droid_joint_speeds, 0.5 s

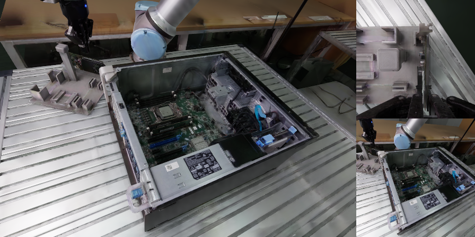R joints -22 -125 146 -111 -90 -166, 44 -258 126, 1 0 -100, -82 58 -1, 8. Camera 718 -260 499, -55 37 -75, 42 90 14

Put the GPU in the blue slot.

[0.02, 0.14, 0.13, -0.27, -0.02, 0.00, 0.64]
